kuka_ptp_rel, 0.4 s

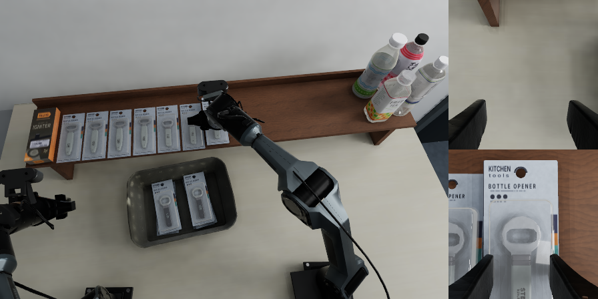R joints 36 126 -117 -15 64 39, 463 -33 174, 45 3 -89, 2 -100 -2, 47. L joints 37 66 -48 -15 56 36, 241 393 203, 44 1 -90, 2 -100 0, 66. Camera -3 9 902, 45 -7 -89, -11 -99 2

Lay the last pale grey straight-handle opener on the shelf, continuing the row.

R: PTP_REL {A1 0.00, A2 -0.28, A3 0.90, A4 -0.19, A5 -0.67, A6 0.25}
R: GRIP(44.4)
L: GRIP(66.9)
